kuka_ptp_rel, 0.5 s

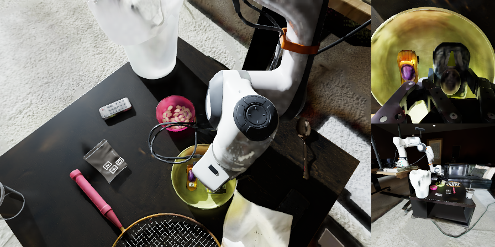R joints 11 87 8 -75 -40 162 4, 557 230 21, 5 -5 -100, -72 69 -7, 53. Camera 731 295 682, -30 -33 -89, -74 67 0

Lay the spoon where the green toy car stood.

PTP_REL {A1 -0.04, A2 0.22, A3 0.28, A4 0.40, A5 0.48, A6 -0.83, A7 -0.18}
GRIP(68.2)
